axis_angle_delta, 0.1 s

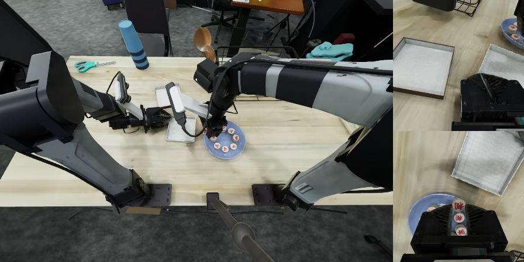R 228 25 62, -14 23 -96, 94 33 -6, 24. L 308 178 31, 31 -90 -30, -92 -36 12, 0. Camera 21 65 525, 40 -1 -92, 0 -100 2

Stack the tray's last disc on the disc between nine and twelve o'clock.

right position: 1.3 -3.3 0.1; rotation: 0.05 -0.08 1.00 26.9; gripper: 1.6
left position: -0.4 0.1 -0.6; rotation: 0.57 0.82 0.00 1.7
